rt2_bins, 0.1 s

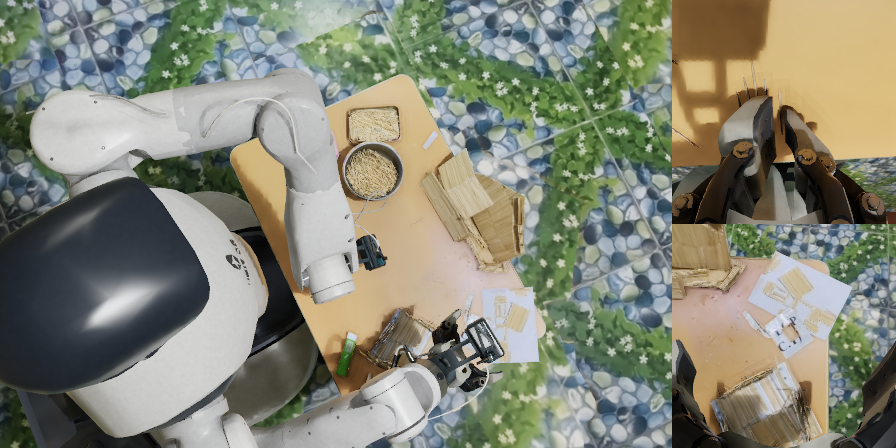R 453 -254 169, 79 10 -60, 13 -99 0, 126. L 241 -36 11, 0 0 -100, -1 -100 0, 6. Camera 227 -128 1431, 5 14 -99, 92 -38 0

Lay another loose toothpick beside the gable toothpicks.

0 128 128 128 128 128 128 0 128 128 132 128 128 128 224
